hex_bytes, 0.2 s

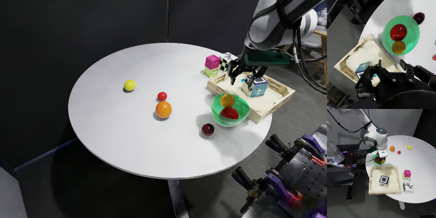R 327 465 623, -2 100 1, -100 -2 2, 70. Camera 603, 1 70 71, 100 -1 0

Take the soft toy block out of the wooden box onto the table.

7176F280F7F2806764000
